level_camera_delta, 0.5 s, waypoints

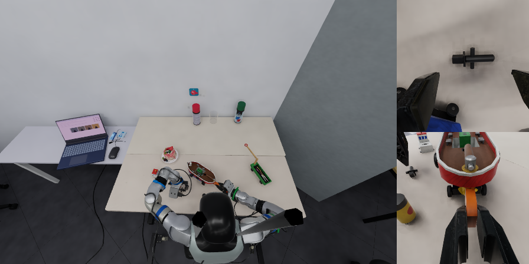R 91 953 340, -78 30 55, 58 1 81, 10. L -139 959 328, 8 100 -1, -97 8 22, 80. Camera 1008, -2 78 63, 100 3 0

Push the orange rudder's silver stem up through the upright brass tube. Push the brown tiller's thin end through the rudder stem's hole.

R500500500500500500490 L499501498499500500501
